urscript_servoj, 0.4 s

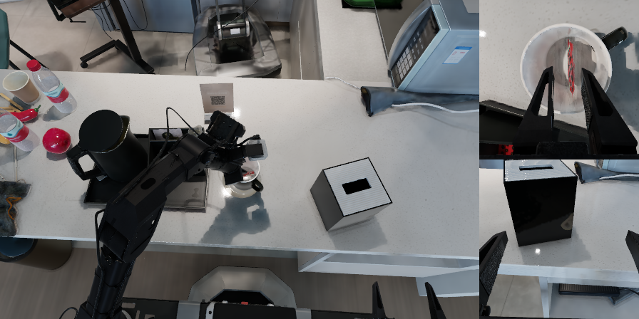R joints 1 0 -2 2 2 -1, 121 -323 163, 100 5 -4, 5 -100 2, 101. L joints -34 129 -113 43 -12 44, 403 26 124, 28 -43 -86, -95 -23 -19, 23. Camera 67 18 855, 44 2 -90, 6 -100 0
servoj([0.0139, 0.0061, -0.0336, 0.0338, 0.0286, -0.0186]) # right
rq_move(0) # right
servoj([-0.5896, 2.2486, -1.9658, 0.7506, -0.2067, 0.7598]) # left
rq_move(197) # left

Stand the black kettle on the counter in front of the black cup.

servoj([-0.5853, 2.2548, -2.1317, 0.8953, -0.2070, 0.7656]) # left
rq_move(196) # left
